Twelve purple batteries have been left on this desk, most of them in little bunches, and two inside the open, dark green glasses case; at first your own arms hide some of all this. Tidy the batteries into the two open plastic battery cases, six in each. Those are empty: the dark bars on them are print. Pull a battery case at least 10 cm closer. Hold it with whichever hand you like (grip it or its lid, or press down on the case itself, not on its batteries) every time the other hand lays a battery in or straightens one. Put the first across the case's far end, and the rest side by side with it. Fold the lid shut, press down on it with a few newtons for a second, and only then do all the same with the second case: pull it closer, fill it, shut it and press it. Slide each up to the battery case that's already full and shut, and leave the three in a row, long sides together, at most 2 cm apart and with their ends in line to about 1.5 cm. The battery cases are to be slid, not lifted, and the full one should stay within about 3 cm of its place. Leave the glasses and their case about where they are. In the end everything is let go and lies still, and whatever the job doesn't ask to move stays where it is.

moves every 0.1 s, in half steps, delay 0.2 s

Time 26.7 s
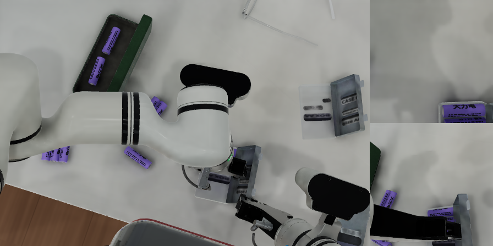C577 R519741273465583543586547481009e578672193 L510750286510600498597490477055e449659287

L490500503
L483498506
L471480507
L465460507
L447460507501510504500
L432470505502520506500
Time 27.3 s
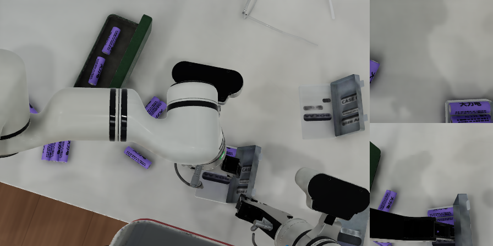C577 R519741273465583543586547481009e578672193 L506746287510599498597490476055e445658288

L432478503502520508500
L430488499504518507500
L427494494502522506500
L425498497502522508500
L448498500502512506500
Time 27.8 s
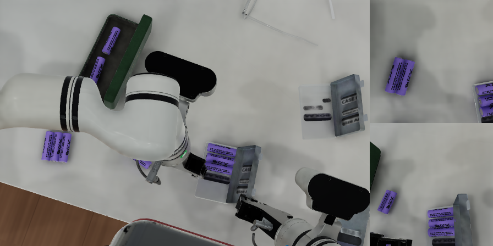C577 R519741273465583543586547481009e578672193 L493740287507600498592493462055e435654292

L458500499501510504500
L460500498501512504500
L461500498501510504500
L468498498501508502500
L473498500501506502500
